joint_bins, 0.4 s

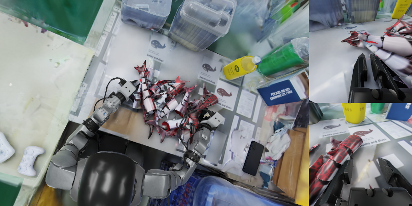R joints -8 -37 -24 21 37 22 -1, 296 -446 8, 77 -45 -45, -49 -87 2, 60. L joints -30 6 -27 12 -9 21 -2, 367 -56 11, 77 -57 -29, -60 -80 -1, 13. Camera 149 27 875, 16 -20 -97, 15 -96 22

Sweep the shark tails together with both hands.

133 116 126 123 131 132 146 191 108 131 127 130 122 146 110 38
